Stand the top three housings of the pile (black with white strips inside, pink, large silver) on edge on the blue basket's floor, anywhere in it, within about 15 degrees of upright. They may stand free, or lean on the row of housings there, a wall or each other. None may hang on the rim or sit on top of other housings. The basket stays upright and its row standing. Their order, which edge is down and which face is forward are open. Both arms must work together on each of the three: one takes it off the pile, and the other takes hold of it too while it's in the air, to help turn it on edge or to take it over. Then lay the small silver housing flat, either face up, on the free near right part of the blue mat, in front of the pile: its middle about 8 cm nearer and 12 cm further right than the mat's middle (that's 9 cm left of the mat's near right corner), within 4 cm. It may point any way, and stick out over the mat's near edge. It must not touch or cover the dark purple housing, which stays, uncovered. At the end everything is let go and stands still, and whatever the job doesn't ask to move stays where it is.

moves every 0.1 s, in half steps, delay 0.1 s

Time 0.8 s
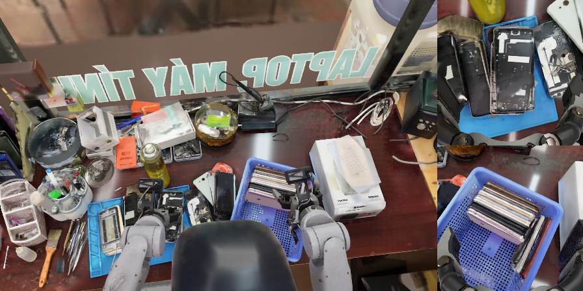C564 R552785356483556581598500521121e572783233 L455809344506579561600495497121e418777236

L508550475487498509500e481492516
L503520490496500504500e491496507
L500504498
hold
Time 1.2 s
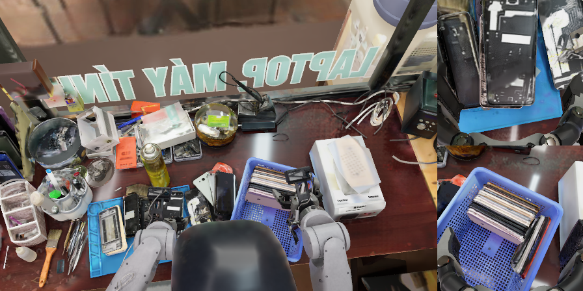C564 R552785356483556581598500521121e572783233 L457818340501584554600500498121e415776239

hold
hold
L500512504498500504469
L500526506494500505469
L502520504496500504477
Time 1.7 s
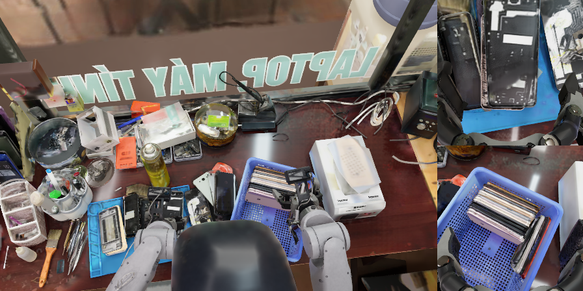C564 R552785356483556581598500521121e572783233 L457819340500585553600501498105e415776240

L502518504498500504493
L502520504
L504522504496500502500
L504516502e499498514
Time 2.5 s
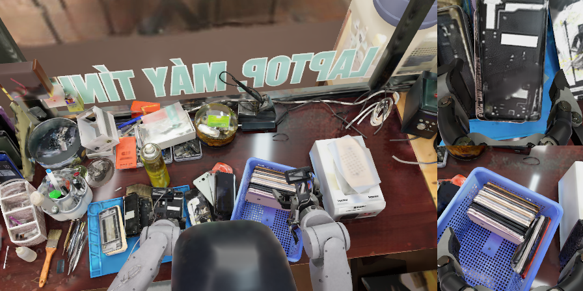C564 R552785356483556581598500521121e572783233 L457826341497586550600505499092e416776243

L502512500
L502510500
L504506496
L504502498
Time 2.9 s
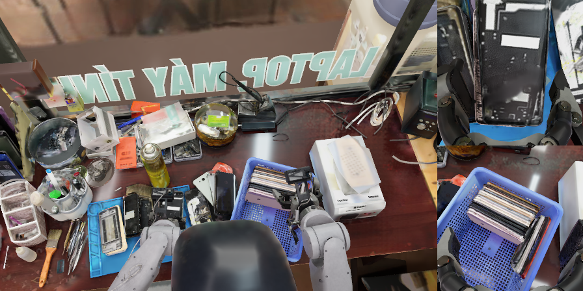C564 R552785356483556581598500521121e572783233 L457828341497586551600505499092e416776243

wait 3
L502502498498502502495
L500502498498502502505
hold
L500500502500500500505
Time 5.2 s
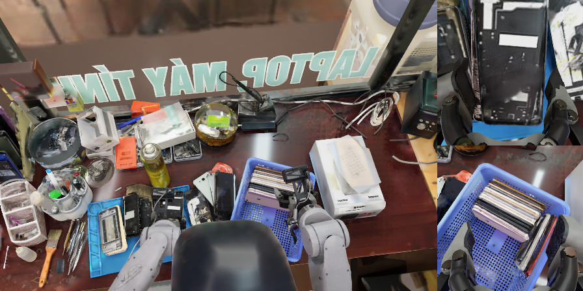C564 R549786355479560577597503524084e572784237 L458826341499586552600502500083e416776242

R446486504483488509462 L504470500507494487500
R447486506485488509476 L506474500507494485500
R432490500477482510492e514488571 L514470501510492481500
R444488503483486509500e529484565 L512474501507492483500
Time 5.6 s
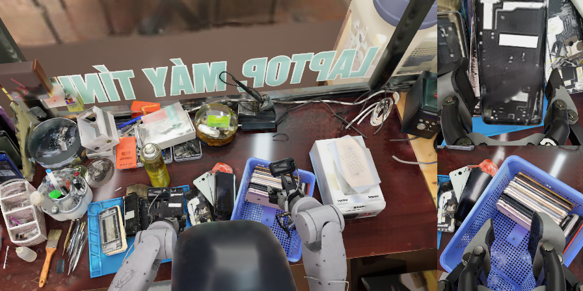C564 R536785354467569564593514533041e570783248 L460819341506582557599490503083e416776238

R451488506484486505500 L514478501507492483500
R438494501475482506500 L516476501510492479500
R443488505483486507500e558462571 L516480499507494483500
R459492507484486501500 L514480499509492483500
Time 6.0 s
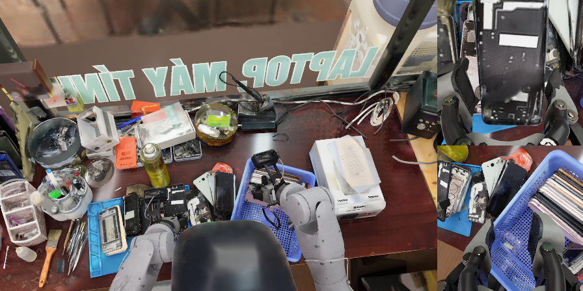C564 R523783354455575549588526540041e576778262 L463814341513577562597477507083e419777233

R442494501477482506500 L518474503512490479500
R454492504482486505500e527456562 L514482499507492483500
R453492506482486505500e517456562 L514480499507494483500
R444492503477482506500 L518474501510492479500
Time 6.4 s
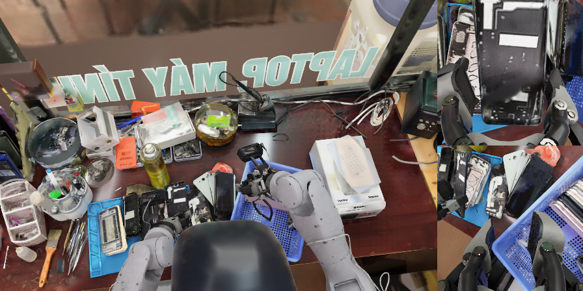C564 R512782353447578533581536545041e582771275 L466810342519571568593465511083e423778227

R453492506484486505500 L514480501507492483500
R446490504483486507500 L514480501509492483500
R432490498477484510500e479454557 L518476501512492479500
R446490502481486507500e486456549 L514482499507494483500
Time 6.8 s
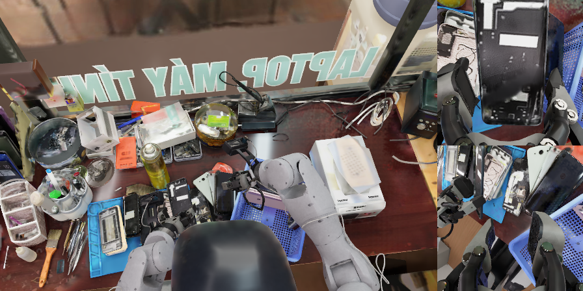C564 R501780353440578515574548548041e579764285 L470805342524563574587452512083e427778222

R449492506482486505500 L514480499508492481500
R434494501477484508500 L518472503512490477500
R442494497481488507500 L514482499507492483500
R448508498488490503500e476470528 L512484499505494484500
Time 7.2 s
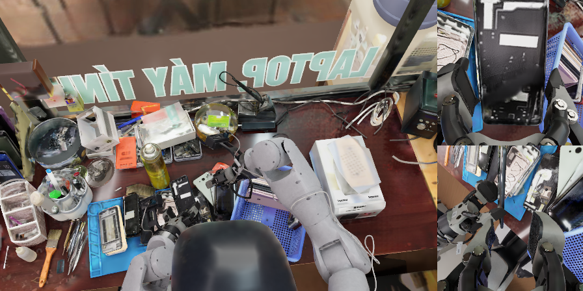C564 R490779353435576497566558547041e573757293 L473801342529554579579440513083e433778217

R450522498492492503500e478474522 L514478501509494483500
R462522497494496502500 L510484501507494485500
R472522496 L504494500503496490500
R474522498 L502494502
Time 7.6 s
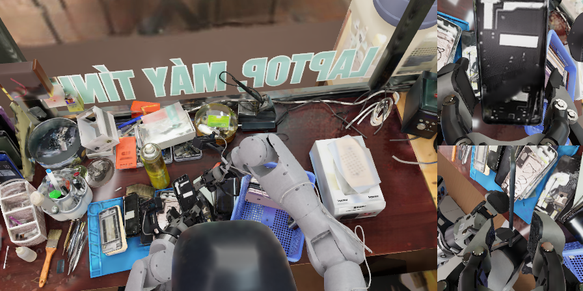C564 R482783352434574490563563546041e569753297 L476798342531547583572431513083e437777214

R476526494e501486508 L502496500502498496500
R480524494e507482511 L502496500
R494520502 L502498500
R496512502 L500496502500498498500
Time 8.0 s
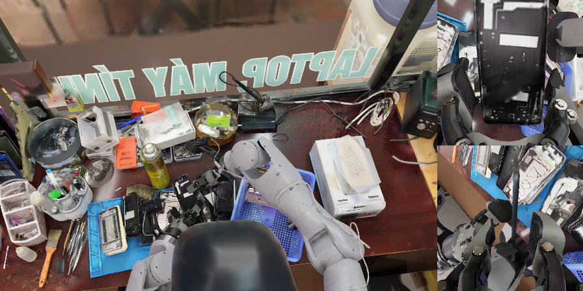C564 R477787351433574489563563546041e569752298 L476797342531546583570430513083e438777213

R492510499 L500496502
R490510499e503486508
R488514497e505484508
R496514502
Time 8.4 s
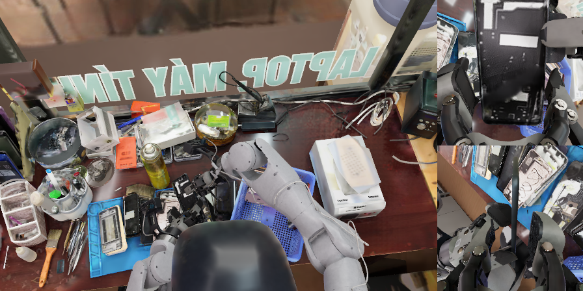C564 R475789351433573489562563546041e568751299 L476797342531546584570429513083e438777213

R498510502
hold
hold
hold
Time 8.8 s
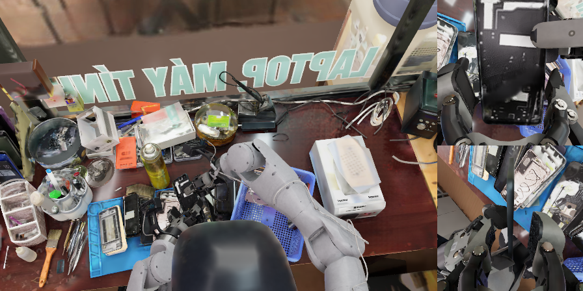C564 R475790351434574490563563546041e569750299 L476797342531545584569429513083e438777213

hold
R500500500500498500460
R500500500500498500460
R500498500500500500472
R500498498500500500493
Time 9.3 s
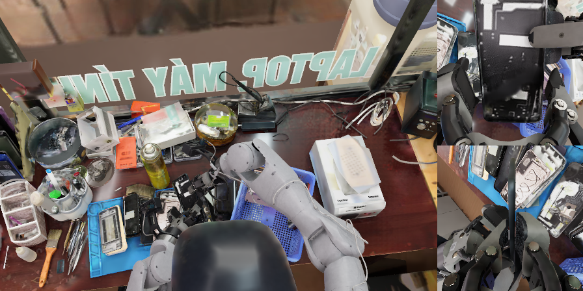C564 R475790351434574489563563546007e568750299 L476797343531545584569429513082e438777213

R500498498500500500493 L500500500500500500505
R500500500500500500493
hold
hold
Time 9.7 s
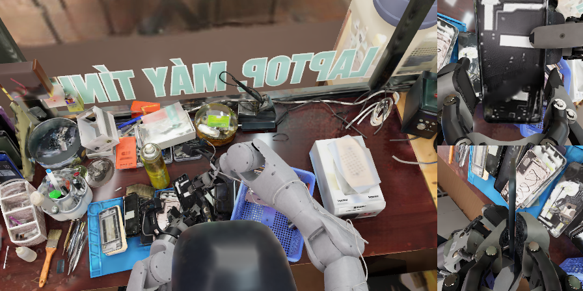C564 R475790351434574489563563546007e568750299 L476797343531545584569429513081e438777213

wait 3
L502500500500500500515
L502500500500500500515
L500500500500500500512
hold
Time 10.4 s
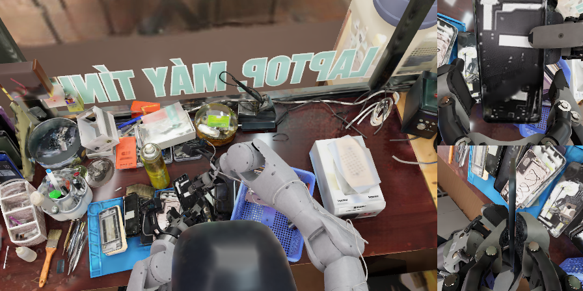C564 R475790351434574489563563546007e568750299 L476797343531545584569429513092e438777213

hold
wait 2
L495496492
L489490485
R514496497502496494493 L480494476498504506500
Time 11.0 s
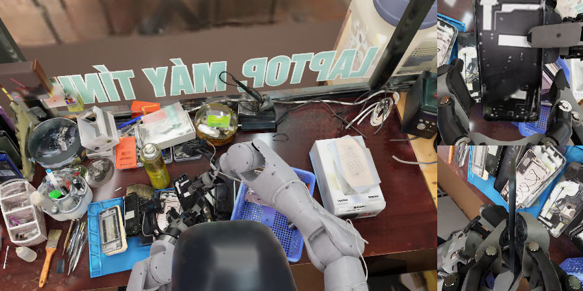C564 R475790351434574489563563546007e569749300 L476796342531545584569429513093e437777212

R528494496505494488493 L472498474495506512500
R552488498510490481493e537462515 L469512481492508519500
R570486498510486477493e545450518 L473524492490510525500
R564488501510488479493 L480520500492508519500
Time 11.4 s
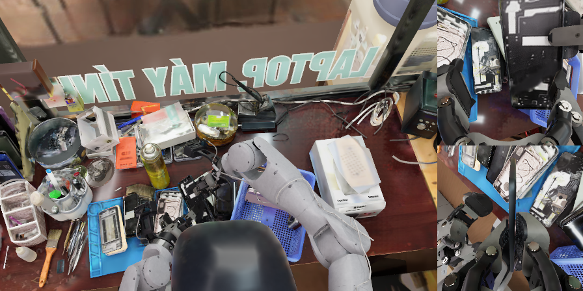C564 R481789350441580488565555552007e572746301 L471797337530552580576437513093e432776211

R564488501510488479493 L484520503494510520500
R571488496510486475493 L480528498490512523500
R562486501510488479493e535452509 L480524500492510521500
R562490499510488479493e538448507 L482522503492510521500
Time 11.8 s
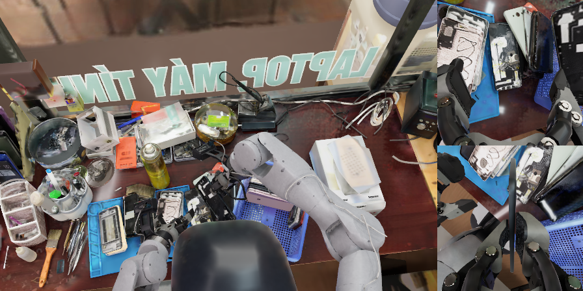C564 R493787349456589489567542561007e579738303 L467802337527561575585449510093e425777216

R576494500512486475493 L482530501490512523500
R570494498510488479493 L482524503492510521500
R568502498510490481493 L482524501492508519500
R575510496510488479493e539458495 L482526501492510521500
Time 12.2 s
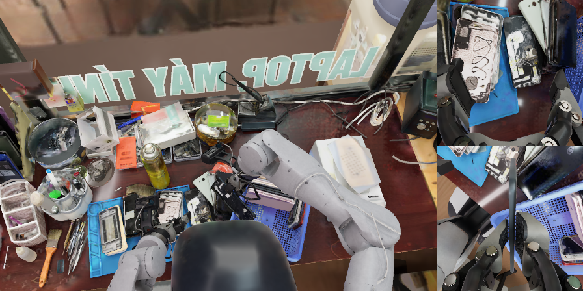C564 R506786348470595492566527570007e585731303 L463807337523569569593463507093e419776221

R579514494508486477493e539452495 L480526500490510523500
R582514499510488475493 L480526500490510523500
R581516497510488477493 L482524503492512521500
R579518492510488479493 L482526503492512521500
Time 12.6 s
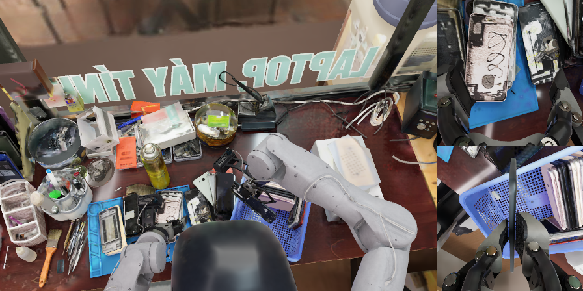C564 R521789347486599496562512577007e591724302 L460812336516576563597478502093e415776227

R567536495507490483493e527474490 L478526502490510523500
R553554494505492484493e517478493 L478528500490510525500
R542548497503494486493 L482522503492510519500
R522554498500498494493 L490516501495508512500
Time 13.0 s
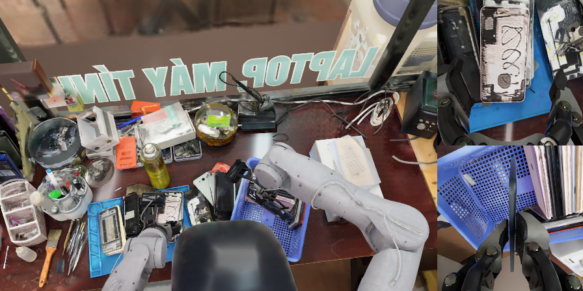C564 R532797346497600500557501582007e596722300 L456818336508582557600493496093e411775233

R508566499 L490510501497504510500
R506576495e490510505 L492508499497502508500
R502556494e487500507 L494506502498502506500
R504540498 L496504502
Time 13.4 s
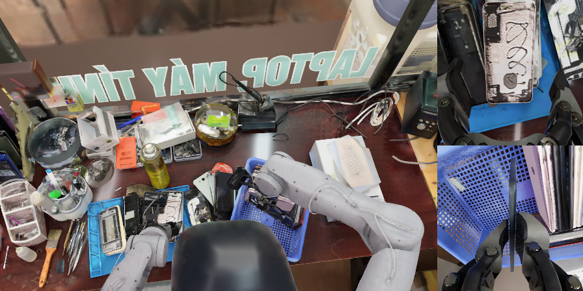C564 R534809346498600500557501582007e595724300 L454820336505584554600499493093e410774235

R502534502
R502536498
R502532496
R500526496
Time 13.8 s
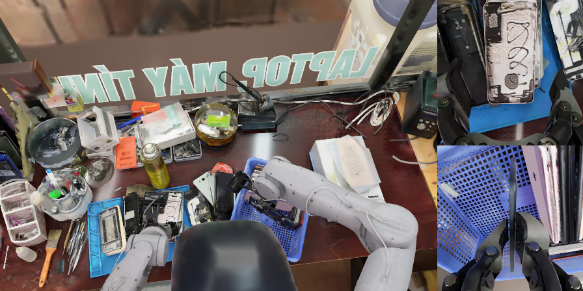C564 R534815347499600501557500582007e593725301 L454820336504584554600500492093e410774235

R500520498
R500516498e494494505
R502516498e494492505
R504514500
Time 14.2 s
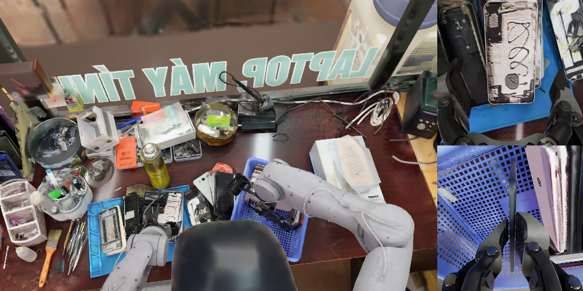C564 R534819346498600500557501582007e592726301 L454820336504584554600500492093e410774235

R502512502
R500510500 Le490496505
R500508498 Le490496505
R502504498
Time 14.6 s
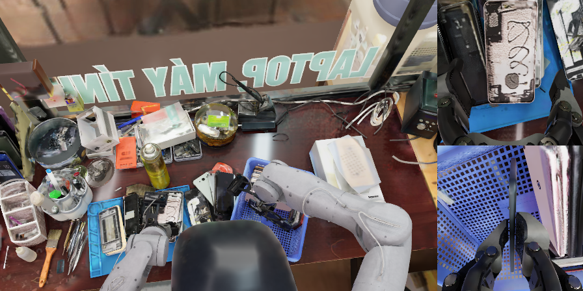C564 R534821346499600500557500582007e591726302 L454820336504584554600500492093e409774236

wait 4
R500506500
R500508500
R500500500
R500500500
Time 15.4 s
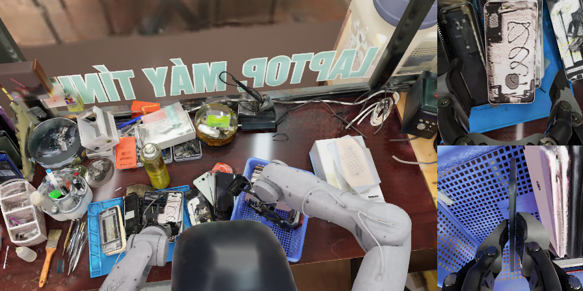C564 R534821347499600500557500582007e591726302 L454820336504584554600500492093e409773236

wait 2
R500500500500500500514 L500504500500500500494
R500500500500500500510 L500508502498500502494
R500500500500500500508 L500516502496500504494
L502520504
